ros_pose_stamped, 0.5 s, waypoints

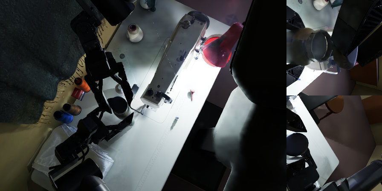R 283 106 356, -58 48 -66, 64 77 0, 53. L 282 93 232, -31 -83 -47, -94 34 0, 65. Camera 179 149 1000, 8 -16 -98, -88 -47 0
right_pose: {position: {x: 0.2833, y: 0.1058, z: 0.3558}, orientation: {x: -0.312, y: -0.856, z: -0.141, w: 0.387}}
right_gripper: {position: 0.0527}
left_pose: {position: {x: 0.2818, y: 0.0927, z: 0.2321}, orientation: {x: 0.491, y: -0.702, z: 0.295, w: 0.424}}
left_gripper: {position: 0.0652}

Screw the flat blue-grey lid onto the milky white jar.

right_pose: {position: {x: 0.2854, y: 0.1061, z: 0.3477}, orientation: {x: -0.311, y: -0.857, z: -0.141, w: 0.387}}
right_gripper: {position: 0.0121}
left_pose: {position: {x: 0.2819, y: 0.0925, z: 0.2341}, orientation: {x: 0.494, y: -0.705, z: 0.289, w: 0.419}}
left_gripper: {position: 0.0239}
